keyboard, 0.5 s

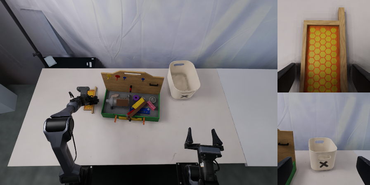R 304 700 180, 7 1 100, 100 -3 -7, 100. L -326 973 471, 0 87 50, 100 0 1, 86. Camera 988, 2 88 48, 100 -2 0

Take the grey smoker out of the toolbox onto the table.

L> r17 s11 z2
